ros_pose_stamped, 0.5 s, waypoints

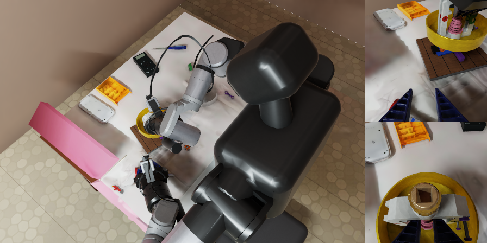R 437 11 120, 72 -22 -66, -31 -95 -1, 17. L 340 162 96, 77 -49 -40, -54 -84 0, 32. Camera -42 415 1153, 32 -39 -86, -78 -62 -1
right_pose: {position: {x: 0.4369, y: 0.0108, z: 0.1204}, orientation: {x: 0.900, y: -0.143, z: 0.406, w: 0.059}}
right_gripper: {position: 0.0170}
left_pose: {position: {x: 0.3397, y: 0.1625, z: 0.0962}, orientation: {x: 0.804, y: -0.233, z: 0.525, w: 0.153}}
left_gripper: {position: 0.0317}

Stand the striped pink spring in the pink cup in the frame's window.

right_pose: {position: {x: 0.4360, y: 0.0102, z: 0.1189}, orientation: {x: 0.902, y: -0.142, z: 0.404, w: 0.062}}
right_gripper: {position: 0.0324}
left_pose: {position: {x: 0.3396, y: 0.1623, z: 0.0962}, orientation: {x: 0.804, y: -0.233, z: 0.525, w: 0.153}}
left_gripper: {position: 0.0325}
